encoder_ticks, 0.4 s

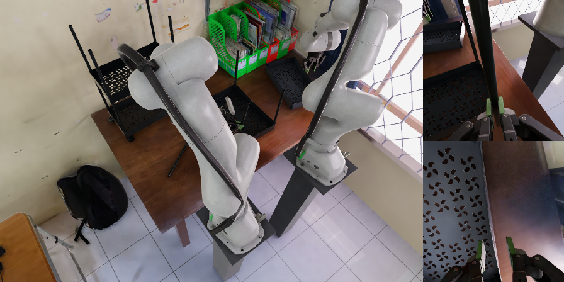R joints -55 43 9 -110 -19 153 -14, 425 -677 94, -1 -5 -100, -28 -96 6, 36. L joints 32 26 -48 -151 -70 139 161, 291 -50 185, -25 -80 -54, -96 29 1, 11. Camera -285 499 1219, 46 -32 -83, -57 -82 -1
1419,2533,2145,791,1829,3793,1887,36,2415,2349,1501,334,1247,3635,3881,11

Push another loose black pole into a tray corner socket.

1419,2533,2145,791,1829,3793,1887,36,2439,2453,1474,359,1274,3664,3909,0
